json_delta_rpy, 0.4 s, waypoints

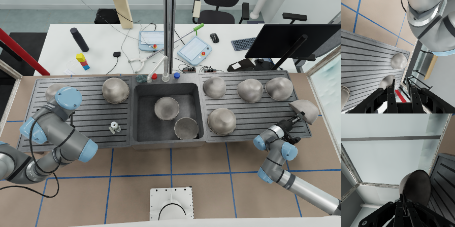R 494 -745 315, 51 -86 8, 3 -8 -100, 7. L 462 542 454, 11 65 -76, -29 75 60, 35. Camera 164 29 1186, 37 -3 -93, -3 -100 2

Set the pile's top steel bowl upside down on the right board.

{"right": {"position": {"x": -6.6, "y": 13.4, "z": -6.4}, "rotation": {"roll": 10.2, "pitch": 5.4, "yaw": 0.4}, "grip": 0.38}, "left": {"position": {"x": -0.1, "y": 0.0, "z": 0.0}, "grip": 0.41}}
